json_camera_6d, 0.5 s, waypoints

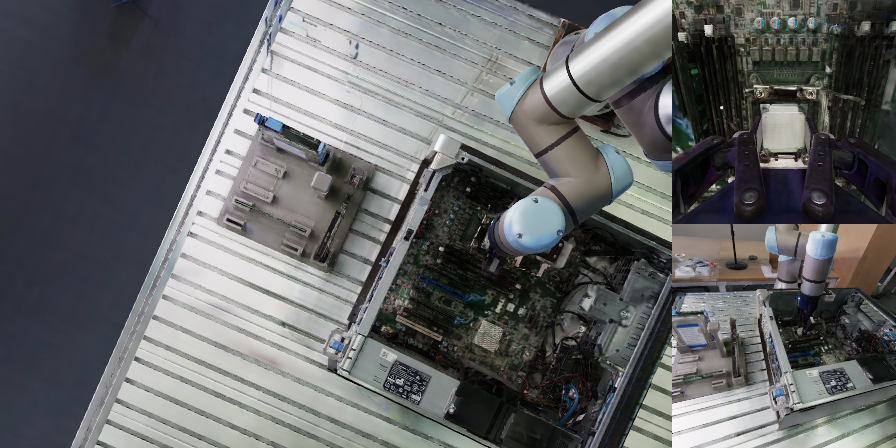R 281 29 1451, 3 10 99, 43 -90 8, 41. Camera 1494, 0 -4 -100
{"arm": {"position": [0.281, 0.029, 1.451], "rotation": [-0.903, -0.425, 0.068, 0.429, -0.899, 0.084], "gripper": 0.041}}

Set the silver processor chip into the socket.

{"arm": {"position": [0.280, 0.026, 1.452], "rotation": [-0.903, -0.425, 0.067, 0.429, -0.899, 0.083], "gripper": 0.029}}
